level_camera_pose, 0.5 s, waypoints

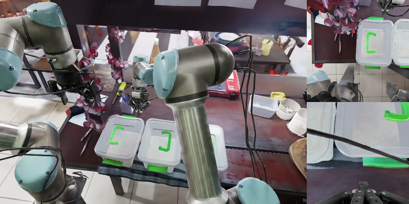R -79 804 745, -6 95 -30, -98 0 20, 0. L -258 481 491, 0 100 -1, 99 0 -13, 87. Camera 899, 0 69 72, 100 0 0
R480701436494595470402500520000 L436620373500600499599500487087

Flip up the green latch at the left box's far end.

R471701430494595470402500519000 L422608371501600499599499487087
